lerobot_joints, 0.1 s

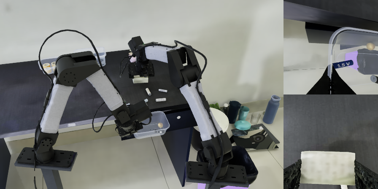R joints 36 139 121 -40 12 18, 501 15 77, 54 13 -83, 24 -97 1, 74. L joints -64 115 50 -5 -33 -82, 242 25 -36, 60 -2 -80, 32 -91 26, 1. Camera -644 -117 819, 80 9 -60, 11 -99 0
{"right_j1.pos": 36.3, "right_j2.pos": 139.2, "right_j3.pos": 121.1, "right_j4.pos": -40.2, "right_j5.pos": 12.4, "right_j6.pos": 18.4, "right_grip.pos": 78, "left_j1.pos": -63.5, "left_j2.pos": 115.2, "left_j3.pos": 50.0, "left_j4.pos": -5.1, "left_j5.pos": -32.6, "left_j6.pos": -82.2, "left_grip.pos": 1}

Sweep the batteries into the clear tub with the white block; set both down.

{"right_j1.pos": 35.1, "right_j2.pos": 142.2, "right_j3.pos": 125.3, "right_j4.pos": -42.4, "right_j5.pos": 10.3, "right_j6.pos": 16.3, "right_grip.pos": 58, "left_j1.pos": -63.8, "left_j2.pos": 117.1, "left_j3.pos": 51.5, "left_j4.pos": -6.6, "left_j5.pos": -33.8, "left_j6.pos": -83.4, "left_grip.pos": 0}
